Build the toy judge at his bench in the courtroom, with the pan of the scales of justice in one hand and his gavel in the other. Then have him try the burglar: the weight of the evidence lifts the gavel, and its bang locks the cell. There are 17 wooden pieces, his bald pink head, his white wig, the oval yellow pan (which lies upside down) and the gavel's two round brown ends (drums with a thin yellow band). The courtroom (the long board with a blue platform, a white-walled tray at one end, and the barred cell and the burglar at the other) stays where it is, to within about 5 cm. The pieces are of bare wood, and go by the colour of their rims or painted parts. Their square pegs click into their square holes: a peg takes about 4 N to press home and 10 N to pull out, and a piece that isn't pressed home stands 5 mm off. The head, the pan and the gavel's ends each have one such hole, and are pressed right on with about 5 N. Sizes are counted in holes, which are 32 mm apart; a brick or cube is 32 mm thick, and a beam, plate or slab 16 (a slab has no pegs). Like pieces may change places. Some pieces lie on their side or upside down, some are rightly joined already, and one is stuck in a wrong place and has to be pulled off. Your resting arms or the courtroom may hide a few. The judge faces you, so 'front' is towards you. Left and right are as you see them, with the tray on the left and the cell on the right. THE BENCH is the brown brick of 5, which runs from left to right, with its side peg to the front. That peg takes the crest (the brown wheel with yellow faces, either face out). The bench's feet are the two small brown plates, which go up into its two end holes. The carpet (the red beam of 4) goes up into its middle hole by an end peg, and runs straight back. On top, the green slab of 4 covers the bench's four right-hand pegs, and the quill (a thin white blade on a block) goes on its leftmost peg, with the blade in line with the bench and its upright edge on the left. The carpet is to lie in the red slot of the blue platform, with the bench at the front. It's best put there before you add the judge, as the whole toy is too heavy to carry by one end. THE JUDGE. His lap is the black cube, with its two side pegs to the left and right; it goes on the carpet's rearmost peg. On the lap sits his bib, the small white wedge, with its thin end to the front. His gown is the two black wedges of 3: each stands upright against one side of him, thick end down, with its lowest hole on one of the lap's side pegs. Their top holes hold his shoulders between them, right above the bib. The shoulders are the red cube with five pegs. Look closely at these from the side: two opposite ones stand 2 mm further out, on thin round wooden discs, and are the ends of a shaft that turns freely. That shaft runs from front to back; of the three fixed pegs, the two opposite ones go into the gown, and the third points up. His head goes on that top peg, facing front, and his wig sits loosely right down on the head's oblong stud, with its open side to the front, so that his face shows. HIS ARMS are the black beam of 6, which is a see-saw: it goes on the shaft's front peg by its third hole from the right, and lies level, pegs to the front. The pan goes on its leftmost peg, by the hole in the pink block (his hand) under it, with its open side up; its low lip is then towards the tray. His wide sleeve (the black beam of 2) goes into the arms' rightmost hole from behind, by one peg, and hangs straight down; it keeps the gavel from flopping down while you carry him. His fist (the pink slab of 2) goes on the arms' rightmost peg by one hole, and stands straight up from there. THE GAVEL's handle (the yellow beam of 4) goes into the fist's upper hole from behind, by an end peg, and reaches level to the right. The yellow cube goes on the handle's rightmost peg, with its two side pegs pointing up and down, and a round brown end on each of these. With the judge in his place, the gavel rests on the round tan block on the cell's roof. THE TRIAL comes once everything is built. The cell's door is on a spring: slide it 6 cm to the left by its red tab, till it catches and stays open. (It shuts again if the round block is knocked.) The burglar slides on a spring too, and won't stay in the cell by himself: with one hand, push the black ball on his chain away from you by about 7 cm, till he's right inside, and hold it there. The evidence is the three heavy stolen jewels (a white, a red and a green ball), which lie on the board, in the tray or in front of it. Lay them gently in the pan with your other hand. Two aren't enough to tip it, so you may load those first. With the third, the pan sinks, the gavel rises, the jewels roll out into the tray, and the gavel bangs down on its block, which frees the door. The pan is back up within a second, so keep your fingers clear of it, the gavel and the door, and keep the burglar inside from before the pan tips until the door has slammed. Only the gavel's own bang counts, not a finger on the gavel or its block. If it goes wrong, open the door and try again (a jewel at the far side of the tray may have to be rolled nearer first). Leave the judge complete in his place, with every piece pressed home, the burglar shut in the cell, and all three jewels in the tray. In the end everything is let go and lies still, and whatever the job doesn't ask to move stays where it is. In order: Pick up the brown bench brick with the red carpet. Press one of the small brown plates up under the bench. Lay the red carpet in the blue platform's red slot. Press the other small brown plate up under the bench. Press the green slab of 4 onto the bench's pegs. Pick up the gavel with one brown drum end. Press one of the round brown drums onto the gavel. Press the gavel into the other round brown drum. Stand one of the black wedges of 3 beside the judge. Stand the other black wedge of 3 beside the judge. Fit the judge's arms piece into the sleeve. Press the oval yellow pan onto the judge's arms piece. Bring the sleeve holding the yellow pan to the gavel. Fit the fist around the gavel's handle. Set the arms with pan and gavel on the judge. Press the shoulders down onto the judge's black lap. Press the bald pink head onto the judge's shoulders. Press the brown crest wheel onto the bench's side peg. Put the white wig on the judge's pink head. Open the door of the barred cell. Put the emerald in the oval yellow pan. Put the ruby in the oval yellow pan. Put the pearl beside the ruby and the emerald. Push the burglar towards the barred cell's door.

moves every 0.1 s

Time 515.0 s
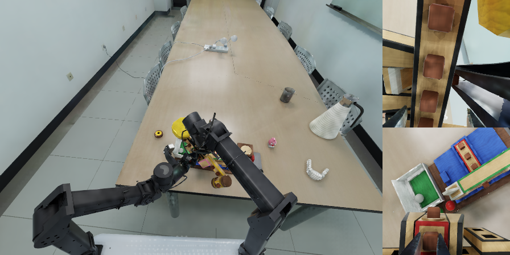C547 R516642360505584554569536437013 L509645350565506576532407480052

R502498501 L475502471499500502508
R502498502 L478504476499499502505
R504495509500498497490 L493513490500498511508
R506492516500495495490 L505520501501496519507
R510490525499491493490 L513526508502496524508
